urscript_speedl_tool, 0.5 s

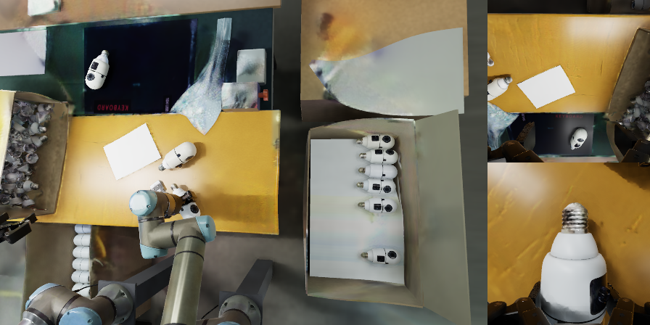R -447 1160 -82, 5 100 -8, 82 0 58, 69. L -793 783 -91, 1 89 46, -100 0 2, 88. Camera 1192, -19 98 6, 98 19 0

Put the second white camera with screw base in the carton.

speedl(in_tool([0.000, -0.001, -0.009, 0.00, 0.00, 0.00]), a=5) # right
rq_move(171) # right
speedl(in_tool([0.000, 0.000, 0.000, 0.00, 0.00, 0.00]), a=5) # left
rq_move(0) # left
